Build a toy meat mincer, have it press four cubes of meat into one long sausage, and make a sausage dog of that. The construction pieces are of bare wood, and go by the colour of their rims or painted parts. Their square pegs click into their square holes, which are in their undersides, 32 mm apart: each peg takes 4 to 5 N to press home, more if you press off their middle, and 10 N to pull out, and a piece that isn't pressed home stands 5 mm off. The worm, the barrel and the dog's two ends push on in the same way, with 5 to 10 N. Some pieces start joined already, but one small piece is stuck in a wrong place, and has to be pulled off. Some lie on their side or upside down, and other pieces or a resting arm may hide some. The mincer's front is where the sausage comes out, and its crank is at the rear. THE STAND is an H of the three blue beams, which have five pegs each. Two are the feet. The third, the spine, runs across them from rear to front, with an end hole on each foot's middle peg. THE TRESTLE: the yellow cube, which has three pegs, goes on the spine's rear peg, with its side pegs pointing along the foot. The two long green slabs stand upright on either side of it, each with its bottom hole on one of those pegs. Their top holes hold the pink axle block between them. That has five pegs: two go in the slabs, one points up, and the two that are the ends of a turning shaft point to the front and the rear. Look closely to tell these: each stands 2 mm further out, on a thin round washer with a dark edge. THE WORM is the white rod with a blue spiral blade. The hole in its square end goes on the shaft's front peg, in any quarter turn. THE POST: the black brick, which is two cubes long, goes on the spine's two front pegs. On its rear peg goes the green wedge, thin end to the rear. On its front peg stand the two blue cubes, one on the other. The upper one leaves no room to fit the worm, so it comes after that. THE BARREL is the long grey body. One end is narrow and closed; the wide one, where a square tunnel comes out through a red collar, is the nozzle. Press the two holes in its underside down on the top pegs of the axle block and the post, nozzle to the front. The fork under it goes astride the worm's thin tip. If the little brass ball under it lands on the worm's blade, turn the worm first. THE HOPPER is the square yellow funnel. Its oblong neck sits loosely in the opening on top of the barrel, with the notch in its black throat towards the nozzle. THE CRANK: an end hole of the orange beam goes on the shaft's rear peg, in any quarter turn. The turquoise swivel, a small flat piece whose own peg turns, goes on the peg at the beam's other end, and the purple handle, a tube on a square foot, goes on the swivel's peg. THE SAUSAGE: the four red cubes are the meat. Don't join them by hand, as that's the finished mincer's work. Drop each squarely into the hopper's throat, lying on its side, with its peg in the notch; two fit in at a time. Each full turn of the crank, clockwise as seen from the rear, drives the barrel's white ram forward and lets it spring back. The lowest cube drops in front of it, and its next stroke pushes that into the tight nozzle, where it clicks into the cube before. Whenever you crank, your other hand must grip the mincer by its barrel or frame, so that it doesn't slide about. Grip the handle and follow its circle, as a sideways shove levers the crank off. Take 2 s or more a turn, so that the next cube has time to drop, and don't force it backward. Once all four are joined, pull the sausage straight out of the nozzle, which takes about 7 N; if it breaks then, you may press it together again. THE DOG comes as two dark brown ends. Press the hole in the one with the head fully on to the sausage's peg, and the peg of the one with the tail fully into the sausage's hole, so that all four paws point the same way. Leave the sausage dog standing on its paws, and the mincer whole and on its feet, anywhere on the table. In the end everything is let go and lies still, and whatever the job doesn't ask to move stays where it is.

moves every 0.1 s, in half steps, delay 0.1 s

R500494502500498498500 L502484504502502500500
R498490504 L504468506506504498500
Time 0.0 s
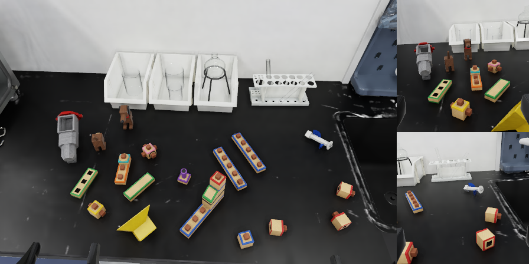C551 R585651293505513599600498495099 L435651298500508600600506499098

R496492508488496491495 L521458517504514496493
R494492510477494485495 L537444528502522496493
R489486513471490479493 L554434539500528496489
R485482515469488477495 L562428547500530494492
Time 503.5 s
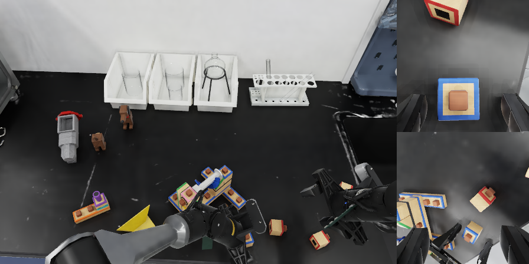C551 R567651320466587536554549431056 L531689313547588511525499403062

L511484512504498496500
L511484512504498496500
L510484510504498496500
L510484510504498496500
L510484510504498496500
L513478513506498494500
L517472517508498492500
L517474515508498492500
L515474515508498494500
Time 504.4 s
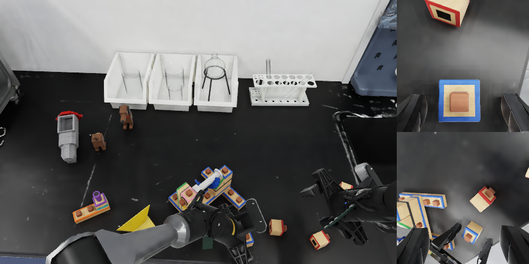C551 R567651320466587536554549431056 L532688313547588511526499403062

L515476515508500494500
L513476513508498494500
L513478513506498494500
L513478511506498494500
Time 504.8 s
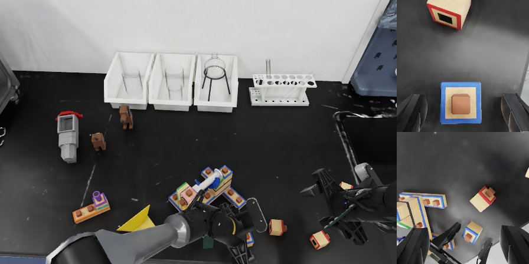C551 R567651320466587536554549431056 L532688313547587512526499403062

L513478511506498494500
L513478513506498494500
L513478513506498494500
L513478511506498494500
L513478511506500494500
L513478513506498494500
L511478512506498494500
L513478511506498494500
L513478513506498494460
L511478512506498494460
L511478512506498494460
L511480512506498494470
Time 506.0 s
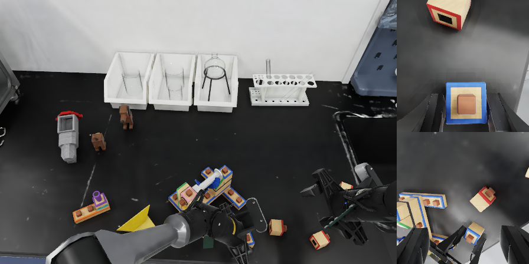C551 R567651320466587536554549431056 L532688313547587512525499403031

L513478513506498494470
L513478511506498494470
L511478512506498494490
L511478512506498494490
L513478511506498494490
L513478511506498494490
L511480512506498494490
L513478511506498494490
L513478513506498494490
L511478514506498494490
L513478511506498494490
L513478511506498494490
L511478512506498494490
L513478511506498494490
L511480512506498494490
L511478512506498494490
L513478513506498494490
L513478513506498494490
L511478512506498494490
R512500503502504500500 L511472512506498494490
R524500505502506498500 L511466512506500494490
R552498508506508492500 L513446515508498492490
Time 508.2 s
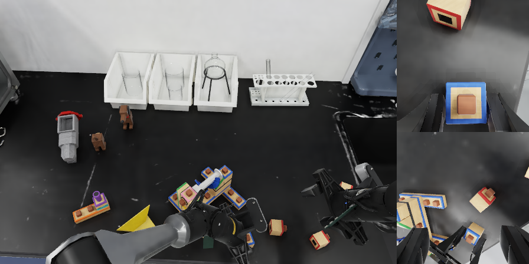C551 R568651321466587536553549431056 L532688313547587512525499403031

R572496509507510486500 L517426519508498490490
R570496507509508486500 L517422521510498490490
R558496503509504484500 L517420525509496488490
R546494500509500486500 L517424527509496488490
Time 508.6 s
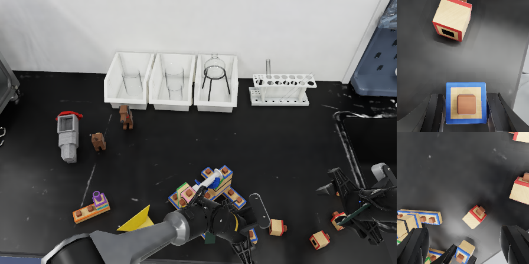C551 R578651322473588540553548430056 L534682314549586513525500403031

R538494498507498486500 L515428529509494488490
R534494498507498488500 L513432527509494488490
R528494499505498488500 L511436525509494488490
R524494499506498490500 L511440523510496490490
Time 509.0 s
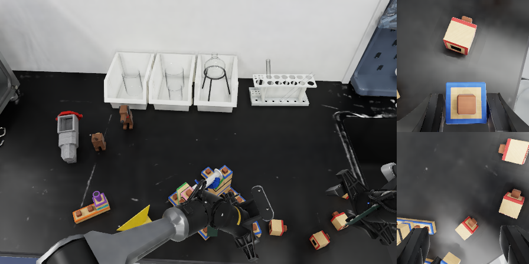C551 R582651321478588541556546432056 L535677316551585515526501404031

R518494501506500492500 L509448522508496490490
R514494501506500494500 L509450522508496490490
R514494499506500494500 L509450522510496490490
R514494499504498492500 L511446523510496490490
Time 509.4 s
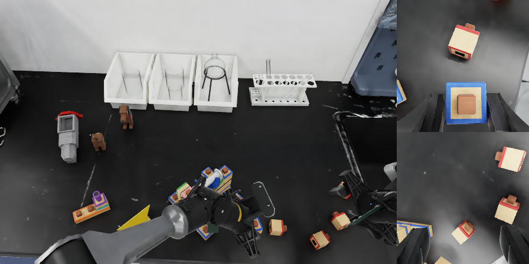C551 R584651321479588542558546432056 L536674317552584515527501404031

R514494499504498492500 L511444523510494490490
R512494499504498494500 L509448522508496490490
R510492500504498496500 L507454518508496490490
R508492500 L507458516508496490490
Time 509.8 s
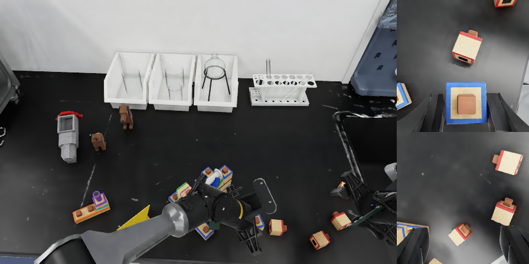C551 R585651321481589542560545433056 L536673318552584516527502404031

R506492502 L507458516508496490490
R506492500 L507460516508496490490
R506492500 L507460516508496490490
R506492502 L507460516508496490490
R506492500 L507460516508496490490
R504492500 L509460516508496490490
